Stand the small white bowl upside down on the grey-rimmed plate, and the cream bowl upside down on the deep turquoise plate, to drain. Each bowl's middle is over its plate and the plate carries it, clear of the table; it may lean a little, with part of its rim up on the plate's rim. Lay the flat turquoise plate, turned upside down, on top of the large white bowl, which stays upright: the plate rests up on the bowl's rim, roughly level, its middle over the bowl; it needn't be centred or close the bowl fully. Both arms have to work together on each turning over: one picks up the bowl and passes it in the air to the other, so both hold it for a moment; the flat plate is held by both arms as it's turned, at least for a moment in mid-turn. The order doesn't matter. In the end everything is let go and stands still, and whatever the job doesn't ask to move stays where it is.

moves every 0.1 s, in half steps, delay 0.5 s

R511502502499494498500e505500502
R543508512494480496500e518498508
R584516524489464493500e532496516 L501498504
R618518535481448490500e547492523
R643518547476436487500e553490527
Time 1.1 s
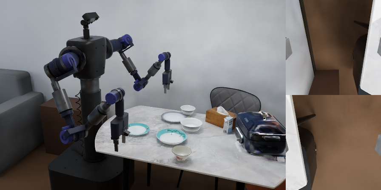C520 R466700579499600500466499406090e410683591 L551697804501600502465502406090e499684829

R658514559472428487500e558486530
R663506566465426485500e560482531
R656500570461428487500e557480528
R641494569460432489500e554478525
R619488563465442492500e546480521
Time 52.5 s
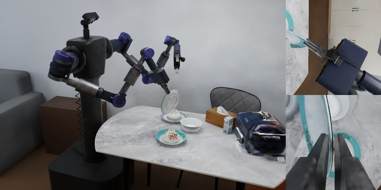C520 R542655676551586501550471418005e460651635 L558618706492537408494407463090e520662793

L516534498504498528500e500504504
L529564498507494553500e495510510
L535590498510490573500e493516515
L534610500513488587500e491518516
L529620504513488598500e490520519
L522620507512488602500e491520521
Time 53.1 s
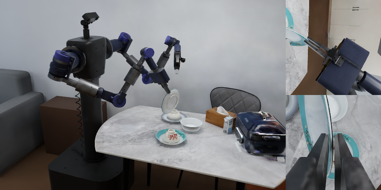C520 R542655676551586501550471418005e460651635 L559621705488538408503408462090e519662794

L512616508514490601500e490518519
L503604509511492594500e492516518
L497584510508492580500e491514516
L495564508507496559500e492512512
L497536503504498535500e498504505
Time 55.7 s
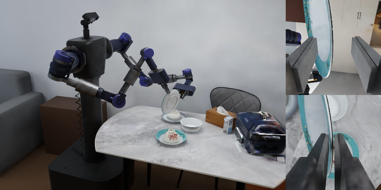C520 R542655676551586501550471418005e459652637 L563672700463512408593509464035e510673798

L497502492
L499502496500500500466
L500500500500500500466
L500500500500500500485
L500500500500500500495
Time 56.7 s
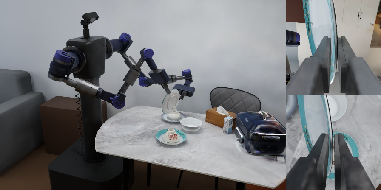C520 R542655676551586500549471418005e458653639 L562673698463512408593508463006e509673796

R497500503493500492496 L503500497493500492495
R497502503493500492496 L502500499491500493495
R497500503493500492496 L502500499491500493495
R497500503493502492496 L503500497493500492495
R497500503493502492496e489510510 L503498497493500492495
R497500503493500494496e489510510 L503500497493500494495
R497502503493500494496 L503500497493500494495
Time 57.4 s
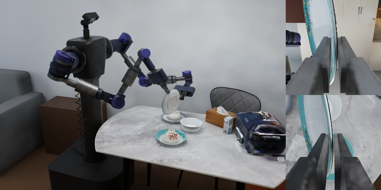C520 R541655676557582494547461420005e457655639 L562673697463508407593499463006e509673796

R497502503493500492496 L504498499493500492495
R497500503493500492496 L504498499493500492495
R497500503493500492496 L501500497491500493495
R499502503496500495496 L501500497494500496495
hold
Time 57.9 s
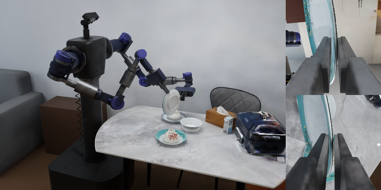C520 R541655677563577488543453423005e455658640 L563673696463504407592490463006e509673796

hold
hold
hold
R501500502500500500528
R501500502500500500528
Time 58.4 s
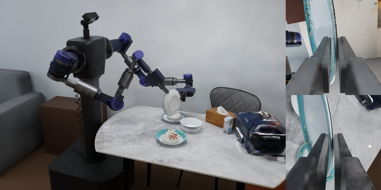C520 R540655677567573484541447426005e454659639 L563673696463501407592483464006e509672796

R500500500500502500513
hold
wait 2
R492490501
R482482504
R475472507
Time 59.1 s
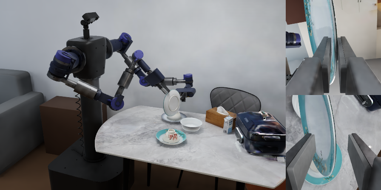C520 R540655678567573485541447426032e454659640 L563673696464501407592484464006e510672795

R469466507
R455450510500500500540
R443436513500500500540
R440432516500498500539
R440432516500498500518
R467460508
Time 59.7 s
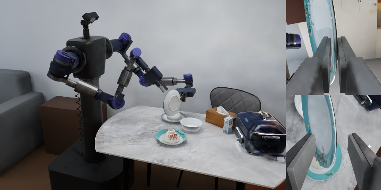C520 R535650679567573484541446426032e455656642 L563673696463501407592484464006e510672795

R494490502e497498514
Re495506508
hold
hold
hold
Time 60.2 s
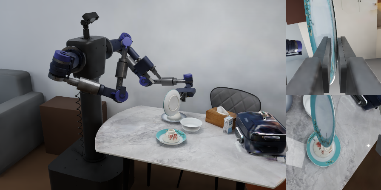C520 R521634683567572485542446427090e459649647 L563673696463501407592484464006e510672795

L501500502499498498495e498502501
L505502502499498492495e499502503
L510504503496498484495e503498503
L514506503494496477495e504500505
L521506505493496470495e505498509
L524508506494496466495e507498508
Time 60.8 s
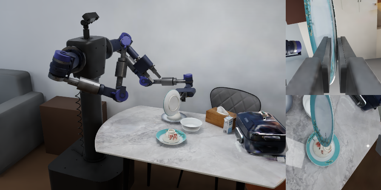C520 R521634682567573485542446427090e459649648 L564673696464502407592483464006e510672796

L528508507492494462495e506498511
L531510508493494458495e507500512
L531512510493494453495e509498512
L532512512493496452495e509498512
L533510513493496452495e510496511
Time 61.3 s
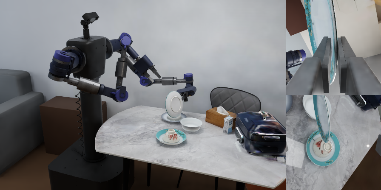C520 R521634682567573485542446427090e459649648 L568675697467505406586459468006e511672797

L535510513495496451495e509498512
L535510513495498451495e509496514
L533510513495498453495e509496512
L533508513496498455495e506498511
L528508513497498456495e506498511
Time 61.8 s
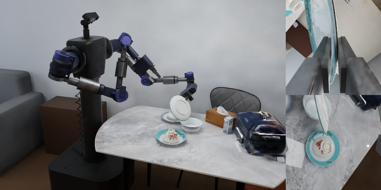C520 R521634682567573485542446427090e459649648 L577678700475511404556420476006e514671800

L525506510499498462495e504500511
L522506509499500468495e505498509
L519506510499500475495e505498507
L514502508499500481495e502500506
L508502504500500489495e501500502
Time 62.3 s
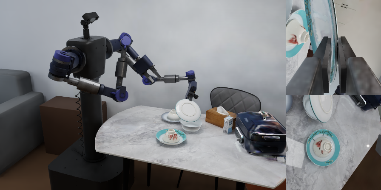C520 R521634682567573485542446427090e459649648 L585680703482516403519404480006e516670803

Le498502501
hold
hold
hold
hold
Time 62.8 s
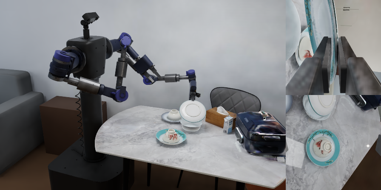C520 R521634682567573485542446427090e459649648 L589682705485519403499402481006e517669805

L499510503496500500495
L499522503492500501495
L499518503494500502495
L499518503494500500495
L500522504490500502495
L500518504494500502495
L501516502494500500495
L499522503490500502495
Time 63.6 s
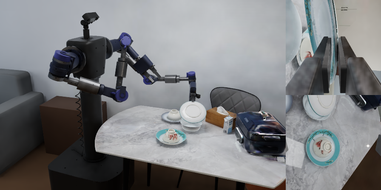C520 R521634682567573485542446427090e459649648 L589685705485516402499401484006e517669805

L500516504
L501514502496498501495
L501518502494498500495
L500520504492500501495
L500516504494500502495
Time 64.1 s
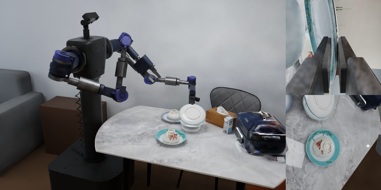C520 R521634683567573485542446427090e459649648 L588691706485508401500400492006e518669806

L501510502496500501495
L501510502
L501504504498500501515
L500500504498500501515
L500500506500500500522
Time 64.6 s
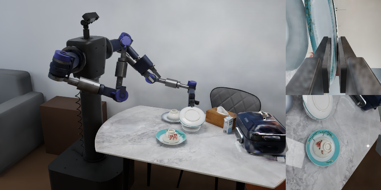C520 R521634682567573485542446427090e459649648 L588695707486503401500400497006e519668806

L501502508500500500517
L501500508500500500522
L501500508500500500518
L501502508500500500521
L500502506500500500518
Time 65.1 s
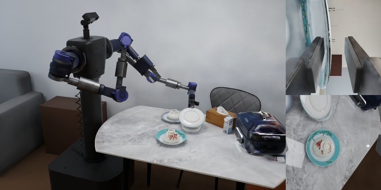C520 R521634682567573485542446427090e459649648 L589696707485501401500400499034e521667807

L500502504500500500520
L501500504500500500516
L500508496506500500500
L498518488513500500500
L497524486516500498500
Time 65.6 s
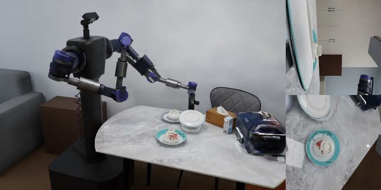C520 R521634682567573485542446427090e459649648 L589695709485500401500400500081e520667808

L496526482518500498500
L497520486514500497500
L496520489516502496500
L497524486522502496500
L498518490516500498500
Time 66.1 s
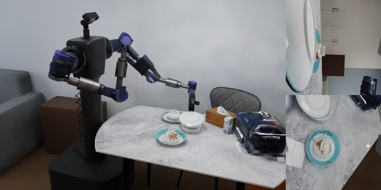C520 R521634682567573485542446427090e459649648 L589698708486508401500400492090e520668807

L498516488516500498500
L496520484522500496500
L497514486516500496500
L496514484514500497500
L495518481516500498500
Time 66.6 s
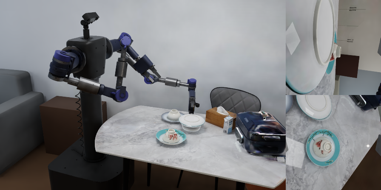C520 R521634682567573485542446427090e459649648 L589703705486524404497403476090e518669805

L497512486510500498500
L498510490508500497500
L498514490508500499500
L500506504
L503496520
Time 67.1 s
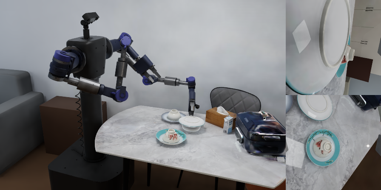C520 R521634682567573485542446427090e459649648 L588709701486540409495408460090e517669803

L502496516
L502496516
L504492522
L505490526
L502494516
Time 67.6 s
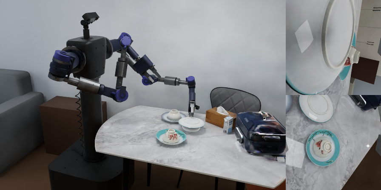C520 R521634682567573485542446427090e459649648 L588709700487544411494410457090e517668802

L502486523
L504476535
L506458534
L504442528
L503428520
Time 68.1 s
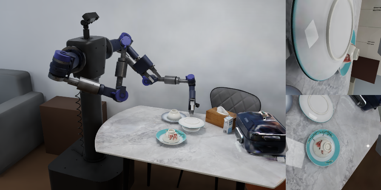C520 R521634682567573485542446427090e459649648 L589707705487544411494410456090e517669805

L502418516
L502454510
L501490502
hold
hold
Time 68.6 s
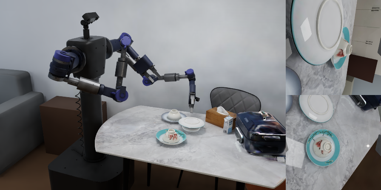C520 R521634682567573485542446427090e459649648 L589694713487544411495410456090e517670809

hold
hold
hold
hold
hold
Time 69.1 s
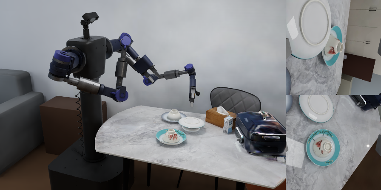C520 R521634682567573485542446427090e459649648 L590687713487543411495410457090e518669809

hold
hold
hold
hold
hold
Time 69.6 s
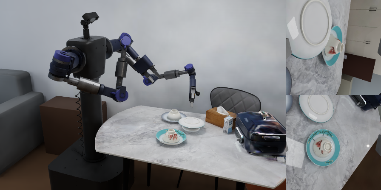C520 R521634682567573485542446427090e459649648 L590687713487543411495410457090e518669809

hold
hold
hold
hold
hold
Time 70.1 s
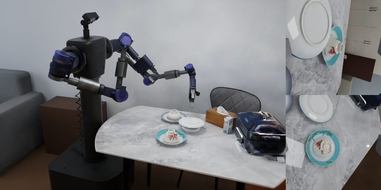C520 R521634682567573485542446427090e459649648 L590687713487543411495410457090e518669809

done
